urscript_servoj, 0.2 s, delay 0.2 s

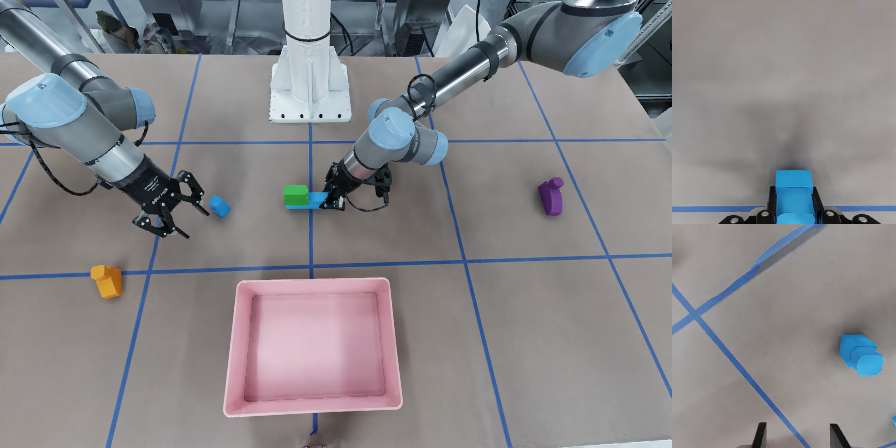R joints 45 -72 95 -52 118 190, 526 -262 119, 21 33 -92, -84 54 1, 60. L joints -29 -128 -75 -135 -117 -168, 422 30 21, -1 -42 -91, 100 -2 0, 31. Camera 807 6 707, -41 7 -91, 6 100 5
servoj([0.7825, -1.2625, 1.6581, -0.9040, 2.0536, 3.3144]) # right
rq_move(81) # right
servoj([-0.5075, -2.2388, -1.3135, -2.3604, -2.0359, -2.9368]) # left
rq_move(164) # left

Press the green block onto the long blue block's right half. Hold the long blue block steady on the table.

servoj([0.9617, -1.2815, 1.5603, -1.0698, 2.0694, 3.6381]) # right
rq_move(255) # left
